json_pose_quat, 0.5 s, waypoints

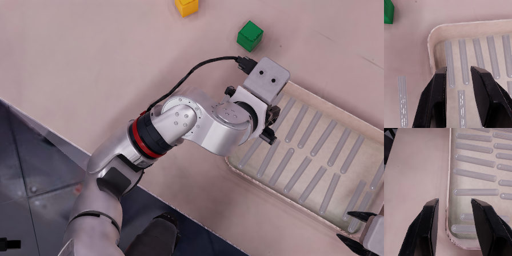R 249 -131 70, 6 76 -64, 99 3 13, 32. L 356 63 77, 60 -21 -77, -15 -98 15, 24. Camera 70 41 922, 22 13 -97, 49 -87 0
{"right": {"position": [0.249, -0.131, 0.070], "rotation": [0.259, -0.609, -0.671, -0.334], "gripper": 0.032}, "left": {"position": [0.356, 0.063, 0.077], "rotation": [0.095, 0.939, -0.047, 0.326], "gripper": 0.024}}

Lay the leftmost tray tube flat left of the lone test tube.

{"right": {"position": [0.246, -0.127, 0.044], "rotation": [0.260, -0.608, -0.673, -0.332]}, "left": {"position": [0.359, 0.072, 0.062], "rotation": [0.119, 0.936, 0.002, 0.332], "gripper": 0.023}}
